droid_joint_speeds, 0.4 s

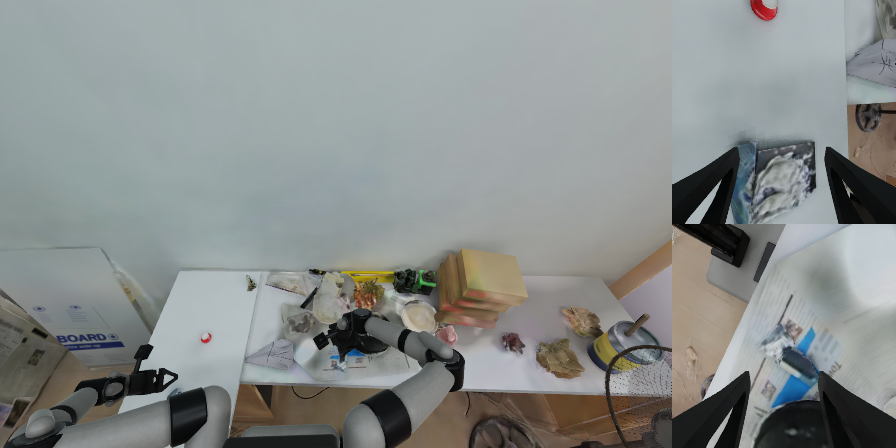R joints -60 50 -79 -103 -2 15 -68, 353 -122 105, -27 14 -95, 88 45 -18, 53. L joints -20 112 -55 -104 88 15 -42, 259 455 132, 37 -45 -81, -8 -89 46, 67. Camera -54 -70 1204, 69 -4 -72, -3 -100 3

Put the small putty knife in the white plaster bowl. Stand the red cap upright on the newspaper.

[-0.06, 0.03, -0.14, -0.02, -0.48, -0.49, 0.12, 0.40, -0.02, -0.27, 0.31, -0.14, -0.37, 0.21, 0.51, 0.24]
